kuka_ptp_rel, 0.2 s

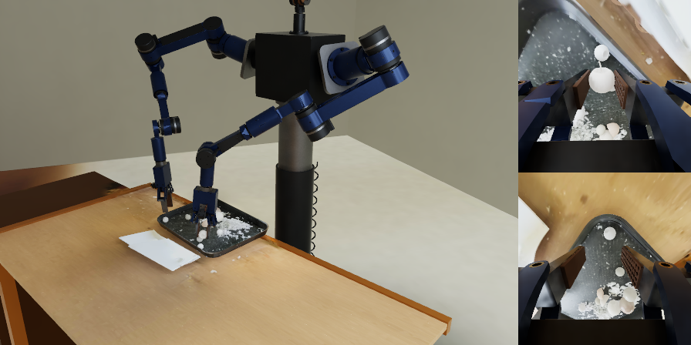R joints -33 56 -85 -105 -50 -67, 400 -283 82, -3 8 -100, -76 -65 -3, 49. L joints 22 128 6 87 -53 98, 396 -39 56, 6 -9 -99, 64 -76 11, 31. Torso joints 246. Base. Camera 1229 1228 846, -62 -71 -34, -75 66 0

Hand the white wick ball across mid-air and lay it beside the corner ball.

R: PTP_REL {A1 -0.08, A2 -0.16, A3 0.09, A4 1.47, A5 1.48, A6 -0.03}
R: GRIP(49.5)
L: PTP_REL {A1 0.00, A2 -5.66, A3 -10.98, A4 3.20, A5 0.66, A6 -4.57}
L: GRIP(24.1)
SET_torso({t1 2.7})
